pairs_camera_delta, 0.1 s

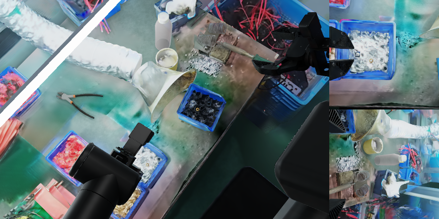R 269 -180 1006, -67 -23 71, 57 -77 29, 108. L -92 178 1027, 12 18 98, 83 52 -20, 21. Camera 1117, 0 -35 -94

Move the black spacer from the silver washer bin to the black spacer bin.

R: position x=+0 y=+0 z=+0 | L: position x=+1 y=-1 z=+10 rotation rx=+0.1 ry=+0.2 rz=+0.9 grip=+1
